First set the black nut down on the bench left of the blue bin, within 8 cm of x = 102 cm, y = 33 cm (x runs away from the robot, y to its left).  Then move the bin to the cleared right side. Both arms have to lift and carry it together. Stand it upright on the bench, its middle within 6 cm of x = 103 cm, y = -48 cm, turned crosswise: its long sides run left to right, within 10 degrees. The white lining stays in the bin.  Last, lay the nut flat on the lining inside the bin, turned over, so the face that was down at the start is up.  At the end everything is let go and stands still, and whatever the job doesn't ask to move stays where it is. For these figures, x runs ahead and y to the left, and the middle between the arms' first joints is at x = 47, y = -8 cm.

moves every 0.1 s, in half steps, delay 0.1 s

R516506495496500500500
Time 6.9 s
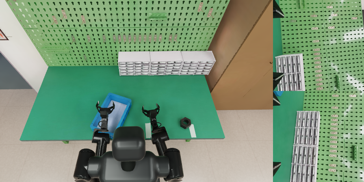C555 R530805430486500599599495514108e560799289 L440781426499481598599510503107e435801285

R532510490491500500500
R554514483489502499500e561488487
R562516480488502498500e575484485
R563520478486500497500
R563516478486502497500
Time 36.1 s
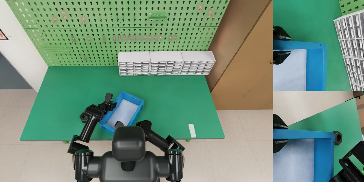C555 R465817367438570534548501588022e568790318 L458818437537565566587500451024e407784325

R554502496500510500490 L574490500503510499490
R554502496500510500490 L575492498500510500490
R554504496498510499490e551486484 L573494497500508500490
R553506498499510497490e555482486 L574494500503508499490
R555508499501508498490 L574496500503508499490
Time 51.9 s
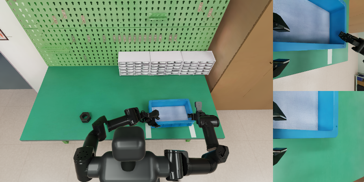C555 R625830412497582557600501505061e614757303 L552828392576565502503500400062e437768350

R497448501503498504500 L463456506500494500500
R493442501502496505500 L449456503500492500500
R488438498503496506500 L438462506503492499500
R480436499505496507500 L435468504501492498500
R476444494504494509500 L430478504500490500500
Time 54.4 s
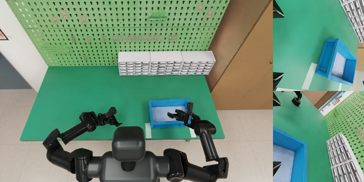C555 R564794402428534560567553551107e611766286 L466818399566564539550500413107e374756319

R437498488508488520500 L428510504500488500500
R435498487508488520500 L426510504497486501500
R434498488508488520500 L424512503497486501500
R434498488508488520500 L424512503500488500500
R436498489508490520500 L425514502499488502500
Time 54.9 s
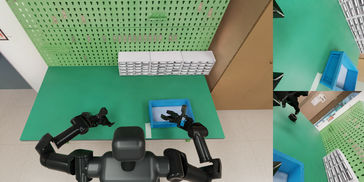C555 R548793399417515554551559562107e605774286 L448820401562564546559500419107e368751311

R437498488508490520500 L425516502499486502500
R437498488508488520500 L426512504500486500500
R436498489508488520500 L422516503497486501500
R436498489508490520500 L424514503497488501500
R436498489508490520500 L424514503499488502500
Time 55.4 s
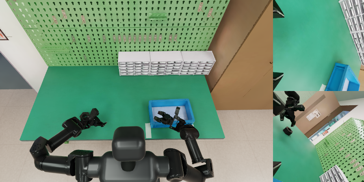C555 R532792396411496546534562571107e597782288 L430822402557564552568500426107e365746305

R436500489509488518500 L424516503499486502500
R436500489509488518500 L425518502499488502500
R436498489508488520500 L426518500497488501500
R437498488508488520500 L425518502497486501500
R436498489508490520500 L425518502499486502500
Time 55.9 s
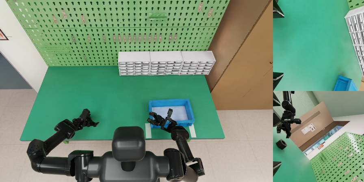C555 R517791393409478535515559579107e587789291 L412825404550564558576500435107e363743302

R442500490507490517500 L426520500500488500500
R448500491505490516500 L426522500498488499500
R472498497503496508500 L423524501497486501500
R489500499 L427520503499488502500
L455514499499492502500
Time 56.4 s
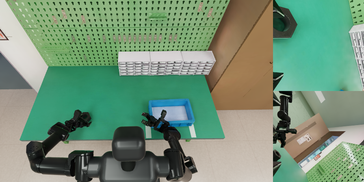C555 R507791391410467529505557582107e580793294 L393830405544564563582500443107e363743301

L464514500499492502500
L464514500498494499500
L460516499498494499500
L470512500500494500500
L479510498
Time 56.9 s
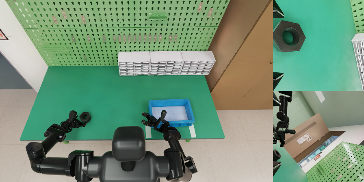C555 R507791391410467529505557582107e580793294 L385832406540564565585500447107e363744301

L481510497500496500500
L483508498
L485508499498496499500
L487508500
L487508500500498500500
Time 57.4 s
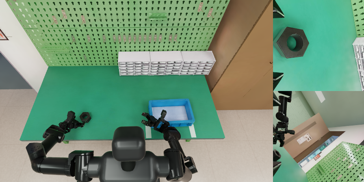C555 R507791391410467529505557582107e580793294 L381834406539564566586500450107e363745301

L487506500500496500500
L492504498
L496504498
L496502498
L499502497
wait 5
L503510506499502502500
L508520515
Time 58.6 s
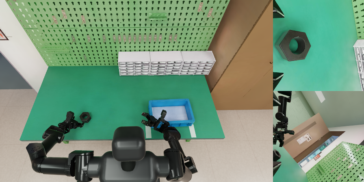C555 R507791391410467529505557582107e580793294 L379836406537565566587500451107e364747302

L518528527
L517532532
L513520523
L508516520
L508518520
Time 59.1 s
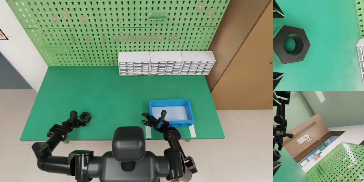C555 R507791391410467529505557582107e580793294 L382842411537565566587500450107e368753306

L512520520
L508516515
L507514513
L505512512
L508510511
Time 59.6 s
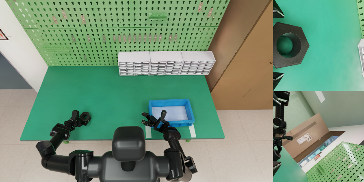C555 R507791391410467529505557582107e580793294 L384846415538565566587500450107e371758309

L506510510
L506510510
L504508509
L504502505500502500463
L501500503500502500463
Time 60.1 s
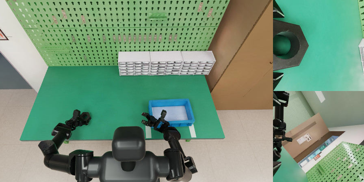C555 R507791391410467529505557582107e580793294 L385848416538565566587500450100e372760311

L501500503500502500471
L502500501500500500485
L504500502500500500484
L504500502500500500484
hold
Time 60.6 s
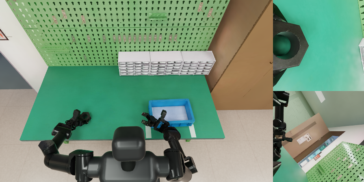C555 R507791391410467529505557582107e580793294 L385848417538565566587500450086e372759311

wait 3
L503480499499500497490
L505462498498500495490
L514442498498498490490
L525434495497496487490
L536436492496496482490
L542442488495494479490
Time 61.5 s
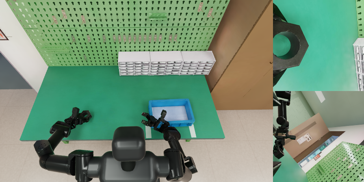C555 R507791391410467529505557582107e580793294 L391836415543563565587489453086e368752308

L548450486494494481490
L552452486493496478490
L555454486493494478490
L553456485493494478490
L557460482494494477490
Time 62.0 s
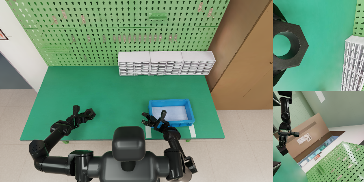C555 R507791391410467529505557582107e580793294 L405823412551557564586468459086e364746304

L556462484494494477490
L559464481492494476490
L558464483492494476490
L561466482494494477490
L560466484494494477490
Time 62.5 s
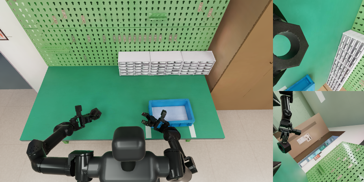C555 R507791391410467529505557582107e580793294 L420814408559549564579447468086e363743302

L561468482492494476490
L560470484492494476490
L561470482492494476490
L563470483492492476490
L566472482492494476490
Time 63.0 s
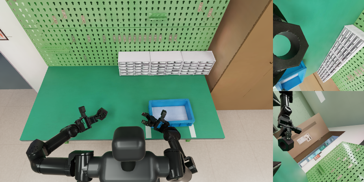C555 R507791391410467529505557582107e580793294 L436806404564540565567429478086e363744301

L568472481492494476490
L566472485493494474490
L569474484491494473490e509534496
L566476485490492475490e512540495
L566474485493492474490
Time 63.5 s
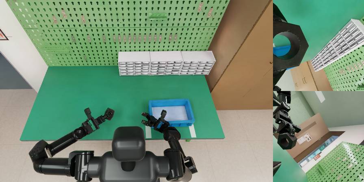C555 R507791391410467529505557582107e580793294 L453799401568529567550414487086e365750301

L568476486493494474490
L568476486491494473490
L567478487491494473490
L569480488491494473490
L569482488491492473490
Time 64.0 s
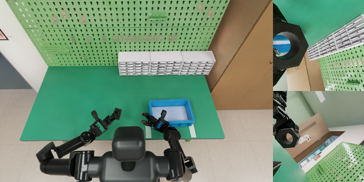C555 R507791391410467529505557582107e580793294 L470793398569517570528404496086e371762302

L571482489491492473490
L571484489491494473490
L567484492492494476490
L541490494494496486490
L536492496496498487490
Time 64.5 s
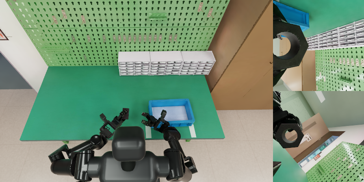C555 R507791391410467529505557582107e580793294 L486789397567508573508400504087e382776303

L537494499496496487490
L538496497496496487490e541540490
L526498498497496489490e532530490
L519500498496496491490
L516500499497498494490
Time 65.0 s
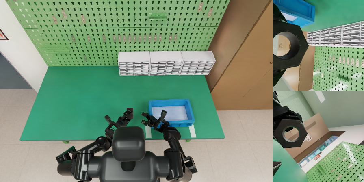C555 R507791391410467529505557582107e580793294 L494787397566503575497400507087e389783302

L516502499497498494490
L512502502498498495490
L513500500498498495490
L512500499498498495490
L512500499
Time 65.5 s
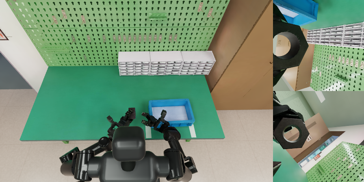C555 R507791391410467529505557582107e580793294 L498787396565501576492401508087e393786302

L506502501
hold
hold
hold
R487494503
R476490503501500503500
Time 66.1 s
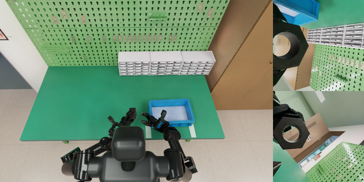C555 R507791392410467529506558582107e579793294 L499787396565501576492401509087e395787302

R459486506
R451486508
R468488506
R473490504
R472492506
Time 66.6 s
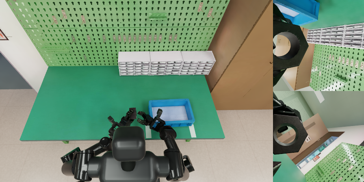C555 R498788393411466529505557582107e575795296 L499787396565501576492401509087e395787302

R469490504
R475492505
R480494503
R485496503
R485496503
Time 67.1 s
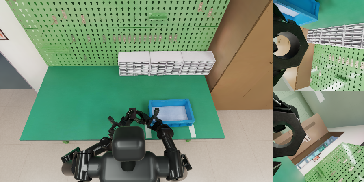C555 R492787394411466529505557582107e572795298 L499787397565501576492401509087e395787302

R485496503
R485496503e505496512
R487498503e508496511
R496502500500498500463
R500502500500500500463
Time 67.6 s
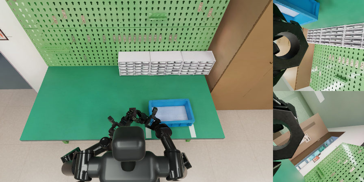C555 R489786395411466529504557582099e572795300 L499787397565501576492401509087e395787302

R500502500500500500471
R499500497500498500484
R499500497500498500484
R499500497500498500484
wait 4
L500500500499500497522
L498500499499500497522
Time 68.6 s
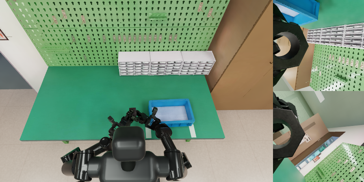C555 R489786395410466528503557582087e572795300 L499787397565501576491401509089e395787302

L498500499500500500518
R502498505 L501502498500500500505
R502498505
hold
hold
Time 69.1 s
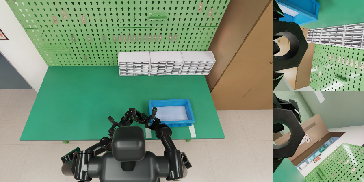C555 R489786395410466528504557582087e574794300 L498787396565501576491401509108e395787302

R521500502498504495490
R539502502497506492490
R558508505494506486490
R566510507492508480490
R573510511494510477490
R571514510492510476490
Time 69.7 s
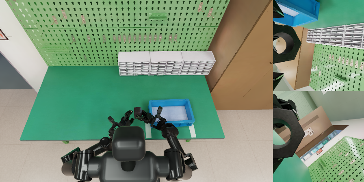C555 R503787397409480536517560578087e583790297 L498787396565501576491401509108e395787302

R572514513490510475490
R571514514489512474490
R570516516490512472490
R568518517490512472490
R569518520488512471490
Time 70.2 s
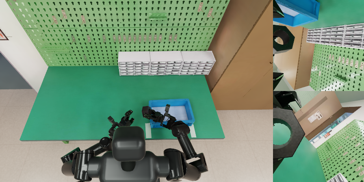C555 R521792401412506546540561569087e596782295 L499787396565501576491401509108e395787302

R569518520489512469490
R569516522490512468490
R568516521489514469490
R569514522489514469490
R568516521489512469490
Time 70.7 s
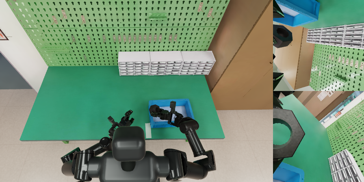C555 R538798406423535554564554555086e604774297 L499787396565501576491401509108e395787302

R568518526490514468490
R568520526490514468490
R566522525489514469490
R564526524487514469490
R560530524485514468490
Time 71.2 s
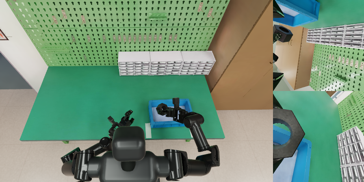C555 R556804412445561557584537540086e608768304 L499787396565501576491401509108e395787302

R559530526488514467490
R554536526488512467490
R548544525487514469490
R531552523490512472490
R515562519490510475490
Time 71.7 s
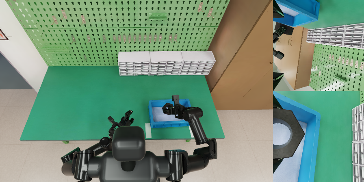C555 R570815418474580554596514526086e605767313 L499787396565501576491401509108e395787302

R502570514490508481490
R495570513491506486490
R496572512495506488490
R494568511496504491490
R495546504497502494490
